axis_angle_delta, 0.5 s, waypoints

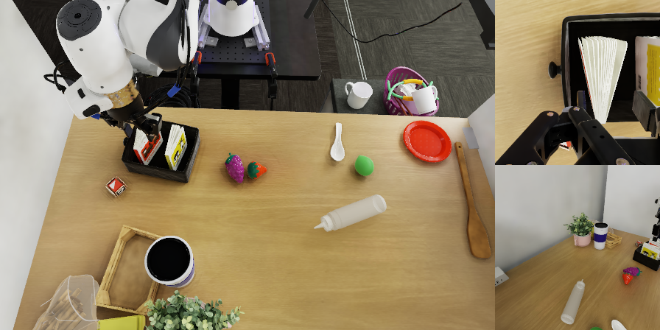R 522 -217 122, -2 3 -100, 24 97 2, 52. Camera 949 -1 828, -44 5 -90, 1 100 5

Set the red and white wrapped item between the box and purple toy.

position: 8.3 -6.7 -2.0; rotation: -0.08 -0.09 -0.99 25.4; gripper: 6.4
